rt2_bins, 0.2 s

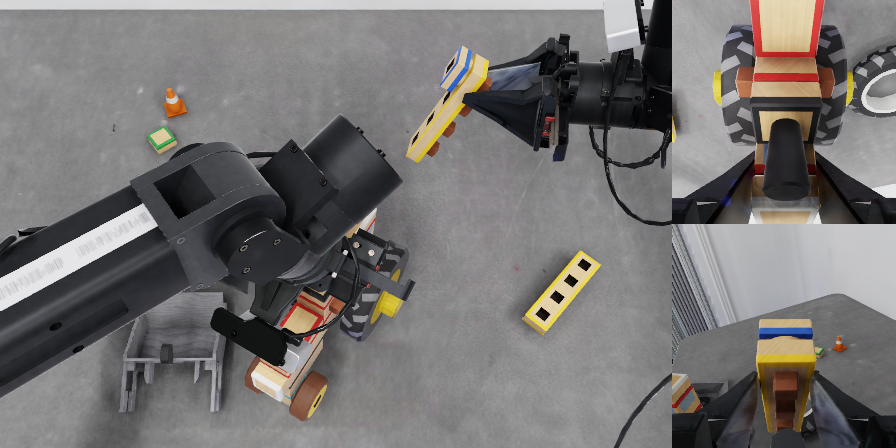R 407 -133 289, 22 96 -16, 95 -25 -19, 31. L 264 0 219, 40 -24 -89, 50 87 -1, 31. Camera -3 2 716, 51 0 -86, 1 -100 1

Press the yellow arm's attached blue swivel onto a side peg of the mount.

0 113 121 126 135 146 129 255 128 128 128 128 127 127 255
